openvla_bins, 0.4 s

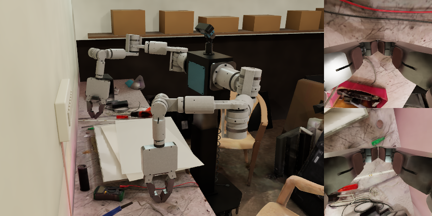R -479 70 2142, -17 95 26, -97 -20 11, 15. L -8 424 1381, 0 94 35, 97 -9 23, 15. Base. Camera 876, 0 -94 -34

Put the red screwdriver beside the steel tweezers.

151 113 153 119 191 144 38 128 128 128 128 128 128 38 128 128 128
